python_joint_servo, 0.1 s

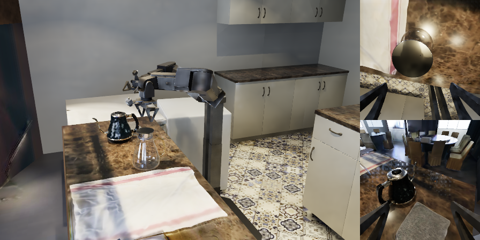R joints -111 90 114 -129 -88 -3 13, 494 -274 254, 79 56 -26, 58 -82 0, 99. L joints 130 -51 -120 107 120 62 -81, 517 304 264, 2 2 -100, 24 -97 -2, 99. Torso joints 20. Base. Camera 863 1815 811, -31 -89 -34, -94 33 0
right.servo_j([-1.941, 1.579, 1.990, -2.247, -1.542, -0.055, 0.230])
right.gripper.move(0.099)
left.servo_j([2.274, -0.889, -2.096, 1.870, 2.089, 1.089, -1.421])
left.gripper.move(0.099)
torso.move(0.020)
base.move(0.000, 0.000, 0.000)

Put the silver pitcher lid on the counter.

left.servo_j([2.253, -0.903, -2.076, 1.883, 2.070, 1.099, -1.426])
